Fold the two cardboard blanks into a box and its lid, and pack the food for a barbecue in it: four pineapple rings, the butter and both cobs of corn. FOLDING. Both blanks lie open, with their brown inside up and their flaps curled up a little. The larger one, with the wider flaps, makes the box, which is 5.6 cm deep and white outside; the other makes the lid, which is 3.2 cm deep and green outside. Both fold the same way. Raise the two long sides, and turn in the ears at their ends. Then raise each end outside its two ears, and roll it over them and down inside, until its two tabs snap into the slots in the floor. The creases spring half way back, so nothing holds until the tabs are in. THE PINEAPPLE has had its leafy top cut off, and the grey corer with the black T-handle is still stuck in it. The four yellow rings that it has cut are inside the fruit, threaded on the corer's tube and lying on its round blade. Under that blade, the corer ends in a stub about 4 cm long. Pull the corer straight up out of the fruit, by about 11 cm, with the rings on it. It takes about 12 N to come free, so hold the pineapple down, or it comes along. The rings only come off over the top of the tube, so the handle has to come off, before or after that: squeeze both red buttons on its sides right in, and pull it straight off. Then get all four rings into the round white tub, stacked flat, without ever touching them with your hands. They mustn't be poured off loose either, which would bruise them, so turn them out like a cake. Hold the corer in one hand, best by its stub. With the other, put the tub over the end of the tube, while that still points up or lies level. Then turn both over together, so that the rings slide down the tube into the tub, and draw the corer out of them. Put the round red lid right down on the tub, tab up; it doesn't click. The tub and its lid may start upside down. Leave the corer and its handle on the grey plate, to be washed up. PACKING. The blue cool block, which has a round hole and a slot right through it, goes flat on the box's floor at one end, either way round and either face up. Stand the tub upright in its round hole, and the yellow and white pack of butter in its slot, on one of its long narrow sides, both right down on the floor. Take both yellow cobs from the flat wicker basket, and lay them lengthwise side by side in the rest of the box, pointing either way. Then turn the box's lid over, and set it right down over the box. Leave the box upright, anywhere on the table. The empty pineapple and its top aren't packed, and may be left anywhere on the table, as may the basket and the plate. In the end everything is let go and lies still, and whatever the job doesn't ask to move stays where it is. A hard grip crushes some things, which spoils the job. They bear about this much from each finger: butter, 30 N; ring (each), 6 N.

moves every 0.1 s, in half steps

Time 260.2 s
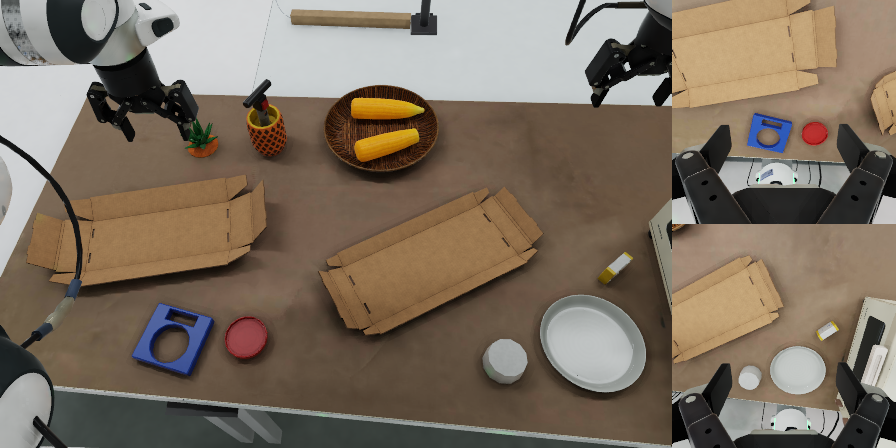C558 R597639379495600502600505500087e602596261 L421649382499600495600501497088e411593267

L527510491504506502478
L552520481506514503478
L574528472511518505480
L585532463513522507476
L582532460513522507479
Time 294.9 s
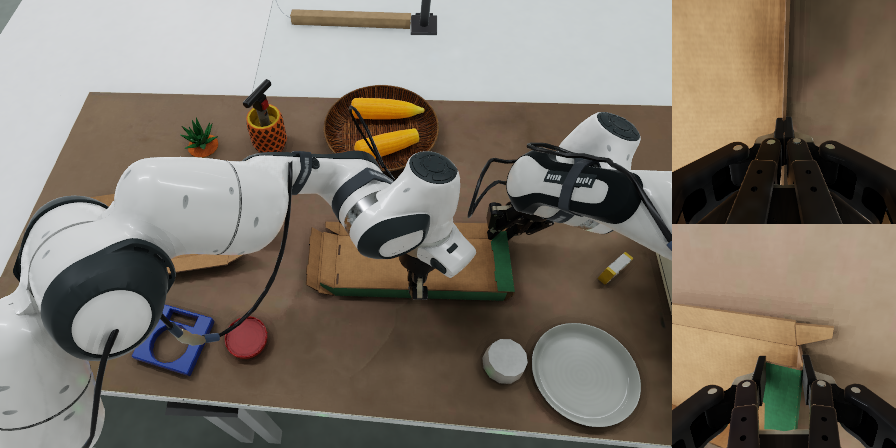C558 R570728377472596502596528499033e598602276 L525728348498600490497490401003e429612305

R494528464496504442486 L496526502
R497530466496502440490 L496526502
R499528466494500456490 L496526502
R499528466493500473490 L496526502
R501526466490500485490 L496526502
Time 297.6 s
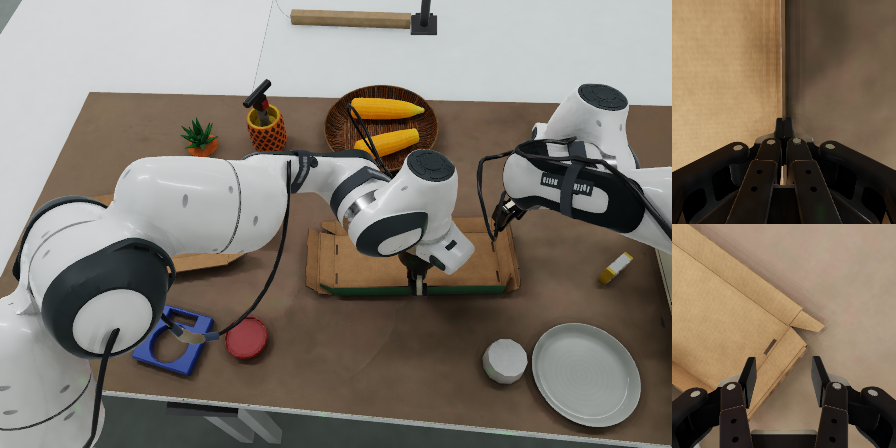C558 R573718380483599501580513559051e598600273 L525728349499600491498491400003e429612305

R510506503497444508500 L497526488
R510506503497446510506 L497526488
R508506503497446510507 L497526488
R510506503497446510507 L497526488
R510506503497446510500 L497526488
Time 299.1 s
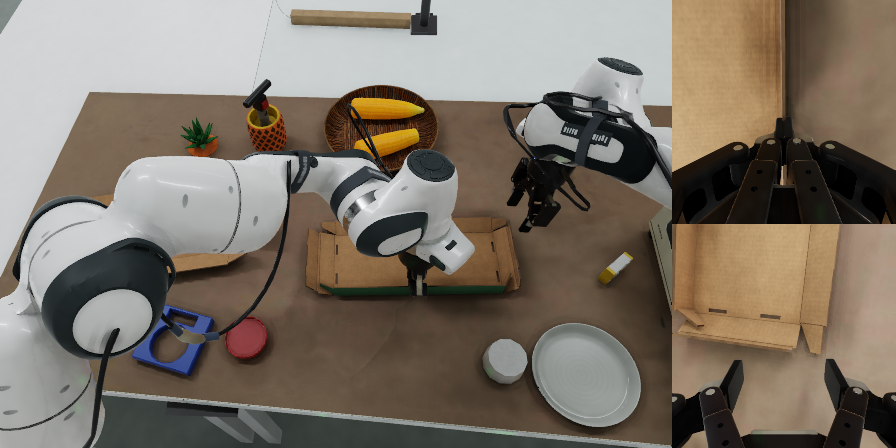C558 R579721383475595479488518598074e603608286 L525728349499600491498491400003e429612305

R521506506497444506506 L497526488
R523508506496444504500 L497526488
R525506506496444504507 L497526488
R525506506498444504507 L497526488
R525506506498444504507 L497526488
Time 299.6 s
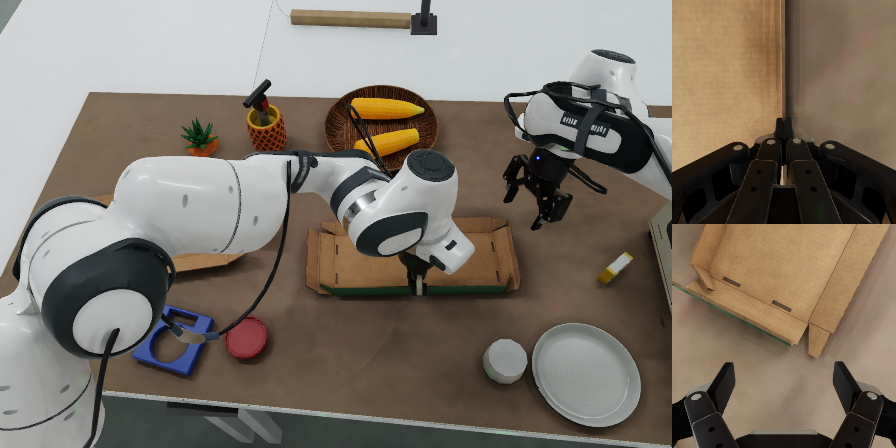C558 R581721384478593472455515588084e604612291 L525728349499600491498491400003e429612305

R525506506498442504500 L497526488
R521504504496458502500 L497526488
R518504502496474500500 L497526488
R516502500496488496500 L497526488
R516500498496492496500 L497526488
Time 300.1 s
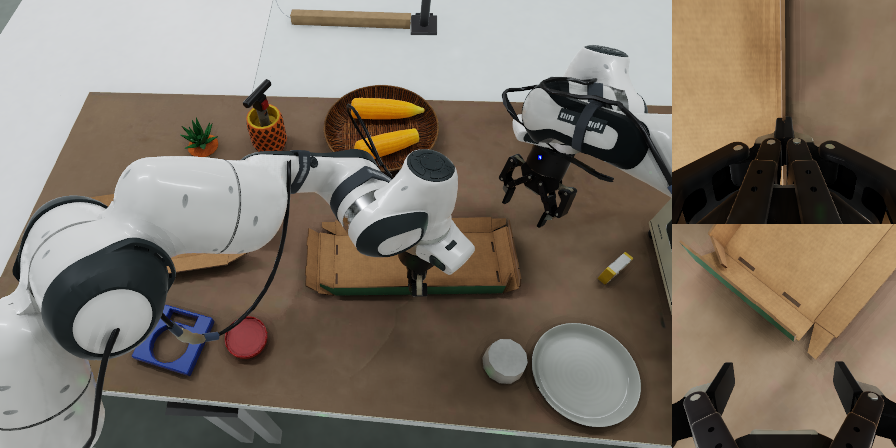C558 R582722385480593469439513578084e605615294 L525728349499600491498491400003e429612305

R514500497497494494500 L497526488
R514500495497494494500 L497526488
R510500495498496496500 L497526488
R506500497 L497526488
R504500500 L497526488
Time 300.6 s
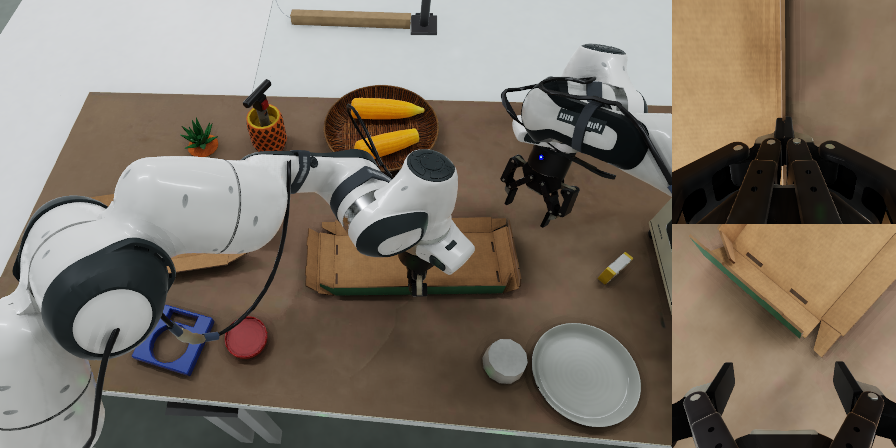C558 R584722385483593467437515576084e605616295 L525728349499600491498491400003e429612305

L497526488
L497526488
L497526488
L497526488
L497526488
R496516502501500506500 L497526488
R492534505503498514500 L497526488
R491546509506498519500 L497526488
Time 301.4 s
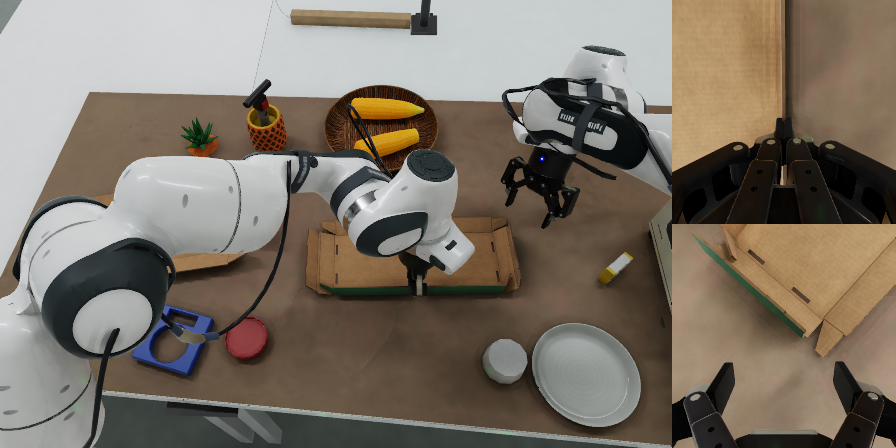C558 R584724385482592466435514575084e606617296 L525728349499600491498491400003e429612305

R487550511506500521500 L497526488
R485548512506502521500 L497526488
R485532510506502516500 L497526488
R483526508507502513500 L497526488
R481520508507502511500 L497526488
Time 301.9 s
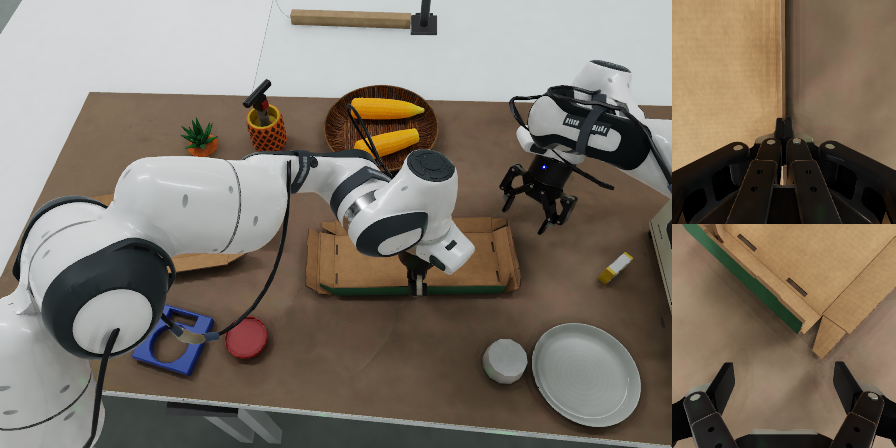C558 R584731386475591466432508573084e608620299 L525728349499600491498491400003e429612305

R481518508507504513500 L497526488
R482520506507504513500 L497526488
R484522506507504513500 L497526488
R486524505507504511500 L497526488
R488518501505504510500 L497526488
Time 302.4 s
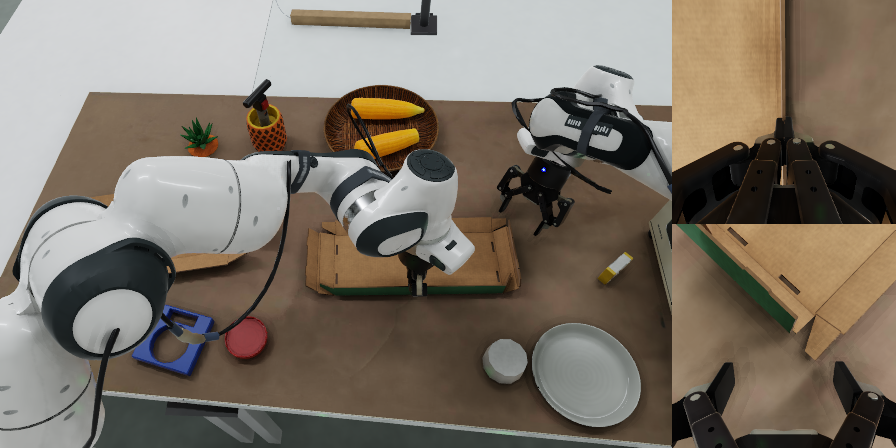C558 R583734387471590468431504573084e609621300 L525728349499600491498491400003e429612305

R488512501505504508500 L497526488
R488508499505506506500 L497526488
R488504501505506506500 L497526488
R488504501505506506500 L497526488
R488504501505506506500 L497526488
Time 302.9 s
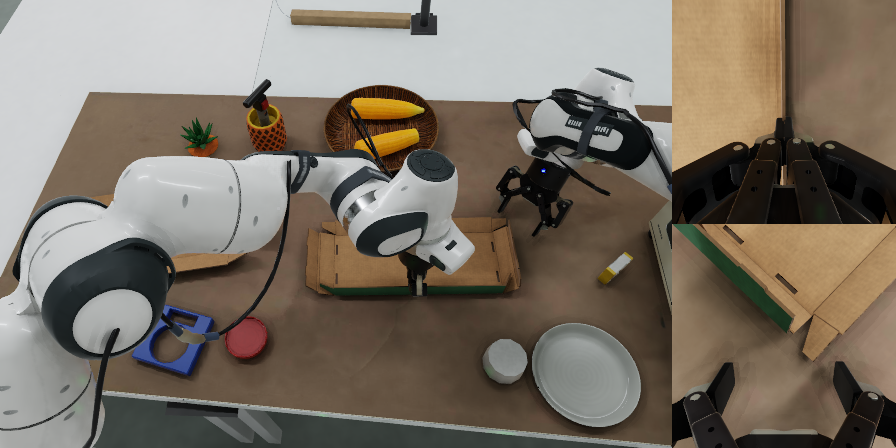C558 R582734387469590468432502573084e610622300 L525728349499600491498491400003e429612305

R492504497504504504500 L497526488
R495502494 L497526488
R499498494 L497526488
R501494494 L497526488
R502490496 L497526488
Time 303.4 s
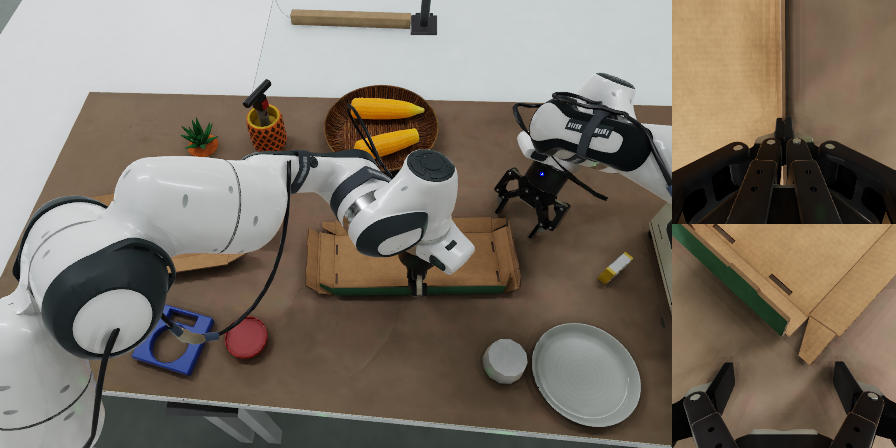C558 R581736387467590470433500574084e610621300 L525728349499600491498491400003e429612305

R502492496 L497526488
R502494498 L497526488
L497526488
L497526488
L497526488
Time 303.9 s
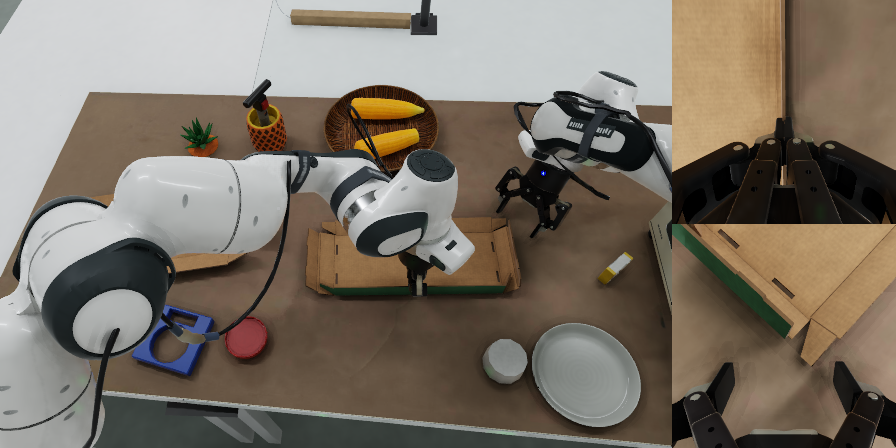C558 R581734387467590471433500574084e610620299 L525728349499600491498491400003e429612305

L497526488
L497526488
L497526488
L497526488
L497526488
L497526488
L497526488
L497526488
L497526488
R486502501500496500500 L497526488
R472502501500492500500 L497526488
R458502498498490500500 L497526488
R450502499498488498500 L497526488
R457498490498482498493 L497526488
R468496483500478498493 L497526488
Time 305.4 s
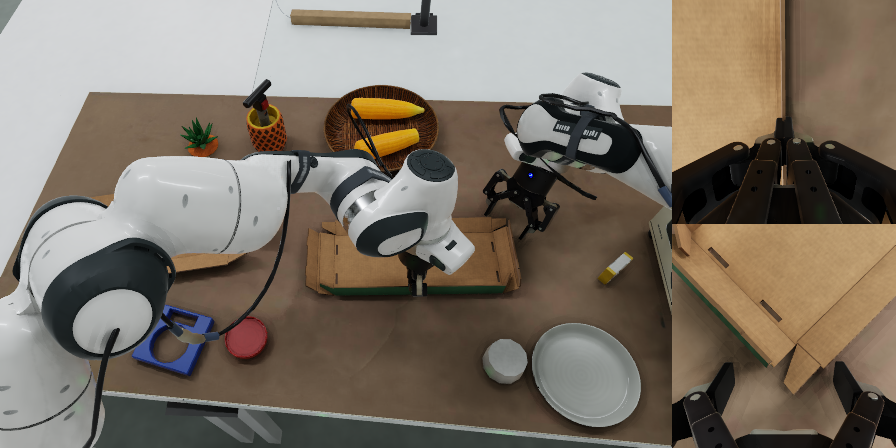C558 R575735386468590469429499571084e608620299 L525728349499600491498491400003e429612305

R485490471502474500482 L497526488
R496486460502470502488 L497526488
R495484448502478504489 L497526488
R495486434498486504500 L497524490
R495488432496510502491 L497526490e499512514
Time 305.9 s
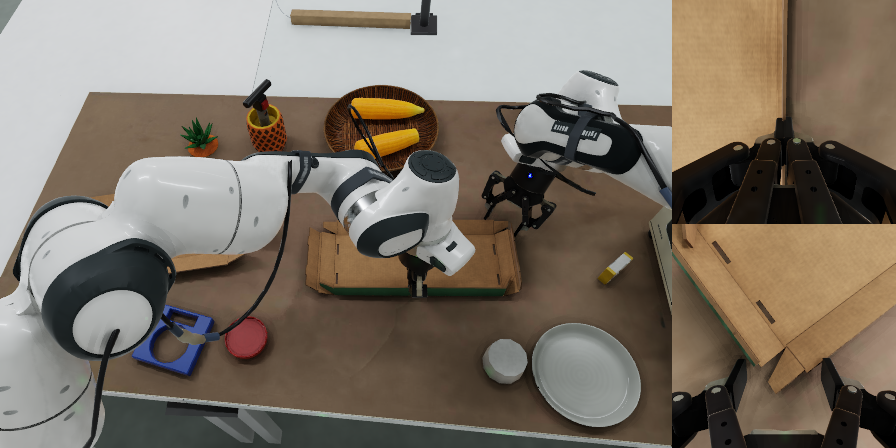C558 R573732385468590471423493563066e607618297 L525728349498600491498491400003e429612305

R493490434494528501491 L497524492
R491492435492542499491 L497524492
R493494432490550497500 L497524494
R491496435485554493500 L497524494
R490496437481556492500 L495524494
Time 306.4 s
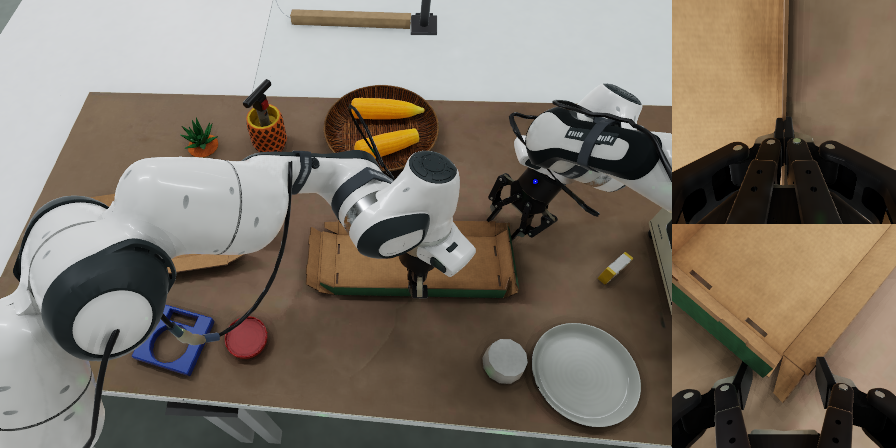C558 R572731383461590480439491579057e608613291 L525728349498600491497491400003e429612305

R488496439479556490500 L495524494
R486496443477554488500 L496524496
R486496445470550485500 L496524496
R487496447466544481500 L496524496
R485494449457530476500 L496524496
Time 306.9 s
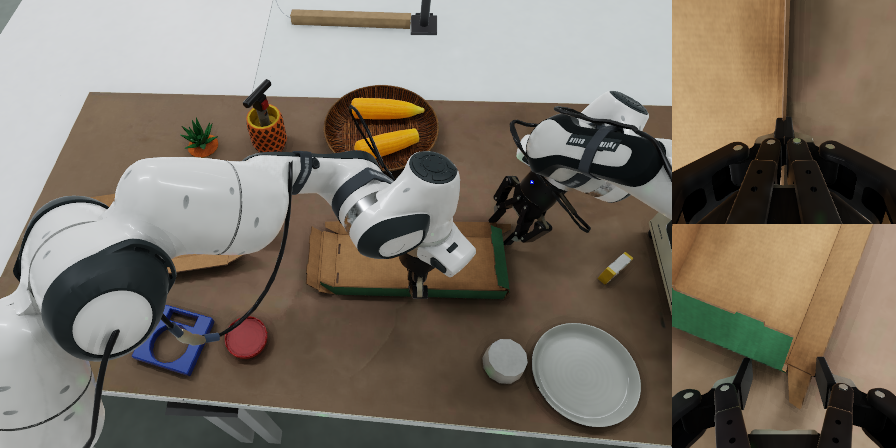C558 R571729380459590484470504595057e606609287 L525728348498600491497491400003e429612305

R487492451451516469500 L496524496
R485492451446512465506 L496524496
R484498459448512461506 L496524498
R484506480466522457506 L496524498
R486508499483530453500 L496524498
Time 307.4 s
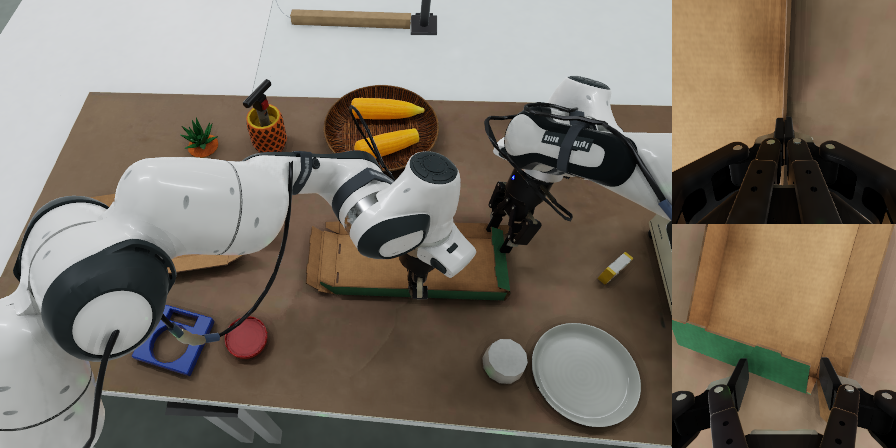C558 R568727373473590465484531594063e602611290 L525728348498600491497491400003e429612305

R490506503499532454500 L496524498
R490504503511532453500 L496524498
R494504505526528455500 L496524498
R494506501536526456500 L496524498
R498508504527518467500 L496524498
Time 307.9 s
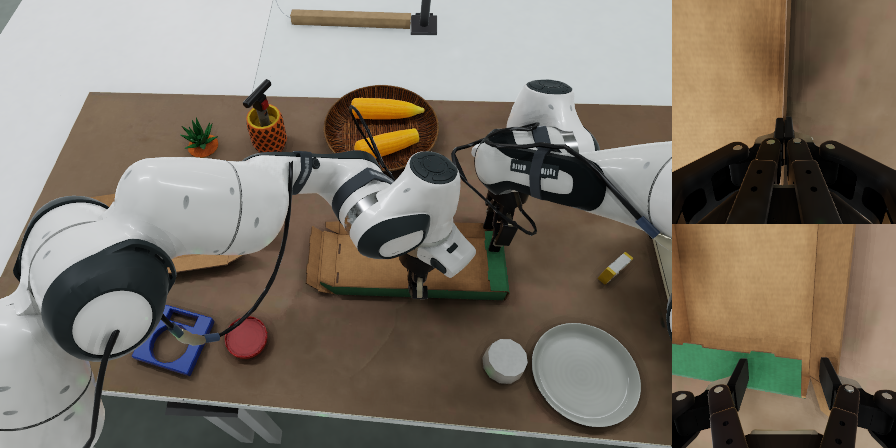C558 R566728375491597477506524597063e597609287 L525728348498600491497491400003e429612305

R505508510516514478500 L496524498
R512512515505518487509 L496524498
R521514524499524492509 L496524498
R523516524495534492508 L496524498
R520516522493544495500 L496524498
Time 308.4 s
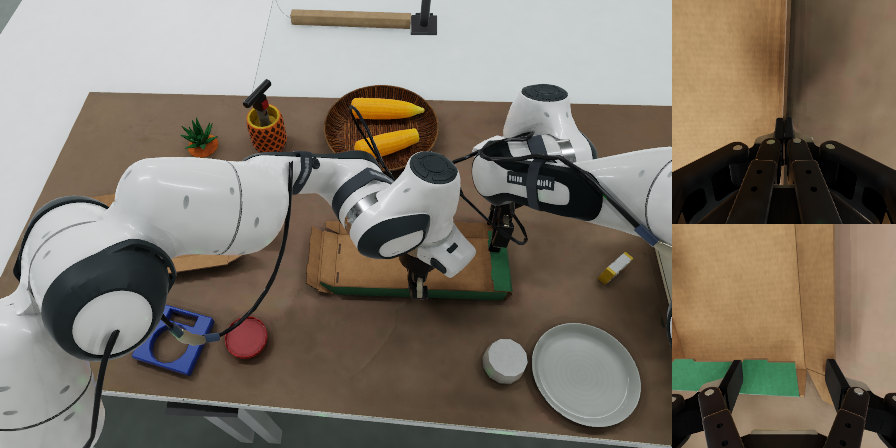C558 R568729377494598480520521596072e596608285 L525728348498600491497491400003e429612305

R514514519492552497500 L496524498
R514514517490556499500 L496524498
R511512513488558501492 L496524498
R509512507488558503492 L496524498
R504510504488558503492 L496524498
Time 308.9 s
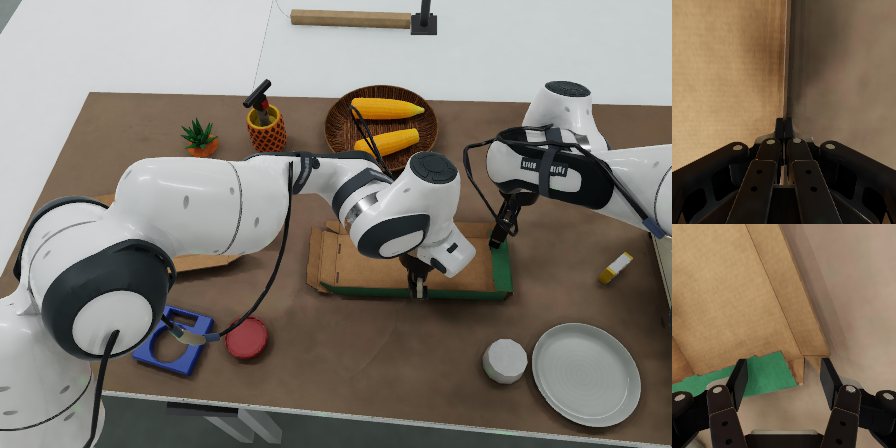C558 R570729377486597479546525585064e597608286 L525728348498600491497491400003e429612305

R504512504490558501500 L496524498
R504512498490558501490 L496524498
R501510492490558503490 L496524498
R501506490492558503490 L496524498
R505510487492558501500 L496524498
